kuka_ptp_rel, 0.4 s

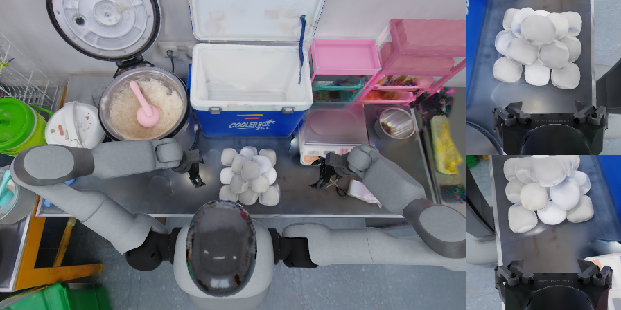R joints -71 -37 4 118 53 -1 -46, 294 -357 184, 7 33 -94, 98 -18 1, 92. L joints 102 52 -53 -132 -88 26 19, 295 95 189, 4 -34 -94, -100 -9 0, 92. Camera -12 -14 1308, 33 -1 -94, 1 -100 1

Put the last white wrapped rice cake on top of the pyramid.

R: GRIP(92.1)
L: PTP_REL {A1 0.00, A2 0.06, A3 0.08, A4 0.10, A5 0.00, A6 -0.21, A7 0.03}
L: GRIP(91.8)
